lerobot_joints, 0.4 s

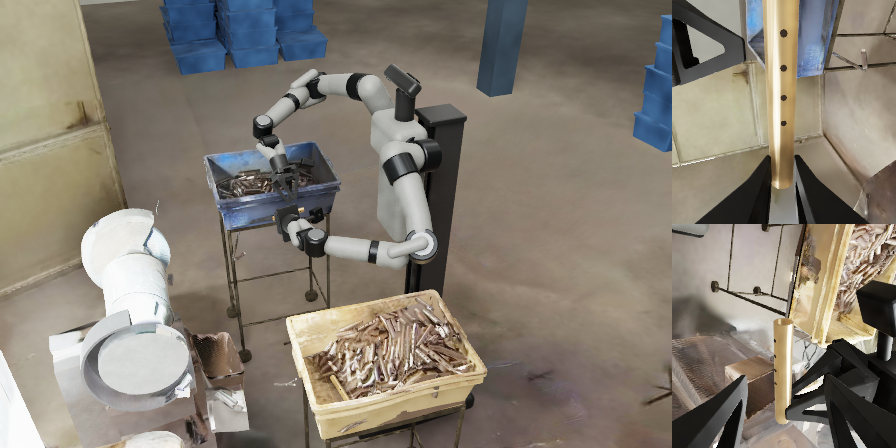R joints -58 61 -57 -112 -33 -59 -30, 342 -39 986, -11 65 -75, -14 74 66, 49. L joints -11 53 -21 -122 -40 -48 -23, 397 11 953, 17 -92 -34, -7 33 -94, 14. Camera 741 1503 1972, -28 -78 -56, -94 34 0
{"right_j1.pos": -57.7, "right_j2.pos": 60.8, "right_j3.pos": -56.8, "right_j4.pos": -112.1, "right_j5.pos": -32.9, "right_j6.pos": -58.9, "right_j7.pos": -30.2, "right_grip.pos": 55, "left_j1.pos": -10.8, "left_j2.pos": 52.5, "left_j3.pos": -20.7, "left_j4.pos": -122.3, "left_j5.pos": -40.5, "left_j6.pos": -47.5, "left_j7.pos": -23.0, "left_grip.pos": 16}

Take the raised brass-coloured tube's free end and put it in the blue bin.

{"right_j1.pos": -54.0, "right_j2.pos": 57.3, "right_j3.pos": -58.6, "right_j4.pos": -113.6, "right_j5.pos": -37.1, "right_j6.pos": -54.3, "right_j7.pos": -30.3, "right_grip.pos": 43, "left_j1.pos": -10.8, "left_j2.pos": 52.5, "left_j3.pos": -20.7, "left_j4.pos": -122.3, "left_j5.pos": -40.5, "left_j6.pos": -47.5, "left_j7.pos": -23.0, "left_grip.pos": 0}
